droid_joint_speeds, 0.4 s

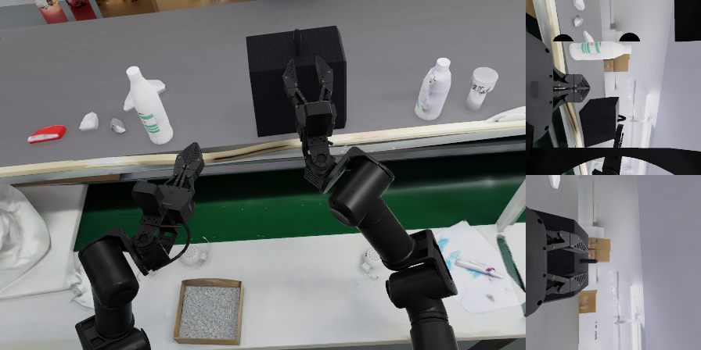R joints -84 -6 32 -81 -48 43 -41, 728 -35 689, 98 7 18, 7 -100 -1, 49. L joints -63 42 -2 -116 91 69 41, 589 226 589, 97 -25 -4, -25 -97 0, 0. Camera 2 22 1335, 56 6 -83, -3 -100 -9

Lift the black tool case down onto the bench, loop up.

[-0.03, -0.04, 0.07, 0.01, -0.06, -0.04, -0.01, 0.53, 0.01, 0.00, 0.00, 0.00, 0.00, 0.00, 0.00, 1.00]
